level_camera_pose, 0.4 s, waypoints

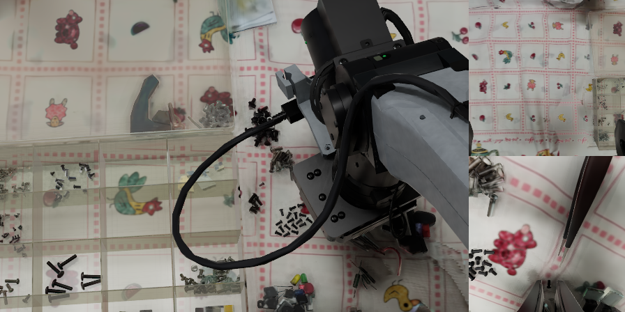R 100 808 250, 0 100 1, 89 0 45, 11. L -340 531 248, -3 89 45, 100 2 4, 98. Camera 825, 0 94 35, 100 0 0
R525702313500600501589500545011 L415633312497589545600502504098

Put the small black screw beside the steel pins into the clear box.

R525704312501600498589500545011
